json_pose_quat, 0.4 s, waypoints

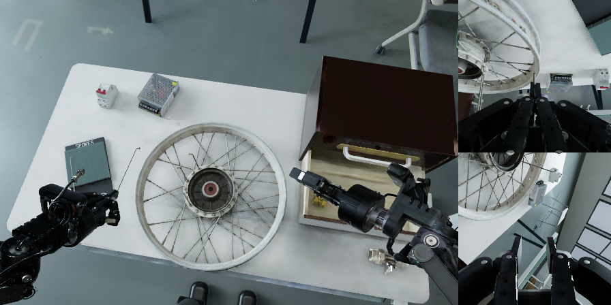R 382 -114 300, 46 74 -50, -5 58 81, 30. L 292 304 185, 65 -14 -75, 20 98 -1, 2. Camera 155 -5 950, 36 7 -93, 18 -98 0
{"right": {"position": [0.382, -0.114, 0.300], "rotation": [0.220, 0.088, 0.861, 0.450], "gripper": 0.030}, "left": {"position": [0.292, 0.304, 0.185], "rotation": [0.352, 0.092, 0.930, -0.040], "gripper": 0.002}}

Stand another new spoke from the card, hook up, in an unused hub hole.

{"right": {"position": [0.382, -0.105, 0.304], "rotation": [0.218, 0.095, 0.860, 0.451]}, "left": {"position": [0.340, 0.194, 0.240], "rotation": [0.394, 0.268, 0.870, -0.129], "gripper": 0.000}}
